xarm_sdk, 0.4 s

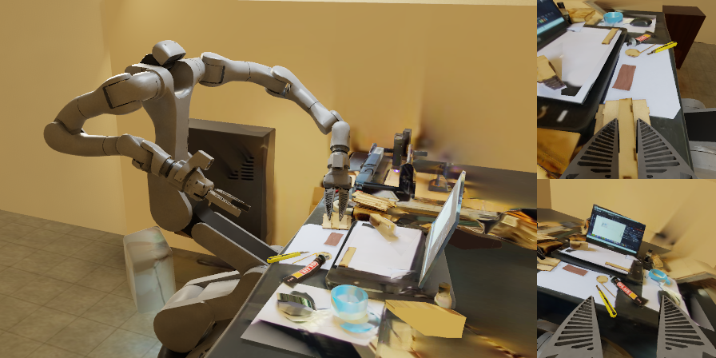R 359 -258 162, 91 1 -41, 14 -95 28, 105. L 563 97 24, 13 -70 -70, -98 -18 0, 29. Camera 958 -1669 818, -32 88 -34, 94 34 0
right.set_servo_cartesian([359.4, -258.1, 162.5, 145.4, -60.2, 39.3])
right.set_gripper_position(746)
left.set_servo_cartesian([563.1, 97.5, 24.5, -179.7, -45.3, -80.0])
left.set_gripper_position(204)

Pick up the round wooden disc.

right.set_servo_cartesian([421.2, -233.0, 134.4, 167.8, -58.2, 35.0])
right.set_gripper_position(447)
left.set_servo_cartesian([558.1, 102.1, 43.3, -181.9, -45.0, -76.7])
left.set_gripper_position(287)
